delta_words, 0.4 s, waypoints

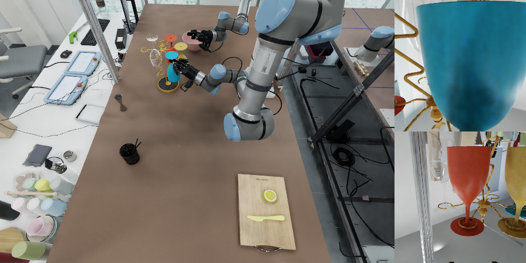R -38 754 1274, -75 -33 -57, 60 1 -80, 46. L -144 745 1006, -84 -34 42, -44 0 -90, 12. Camera 1021, 1 83 56, 100 -1 0

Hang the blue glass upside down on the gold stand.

R open 1 L right 1 down 4 near 1 tipaway 0 close 12
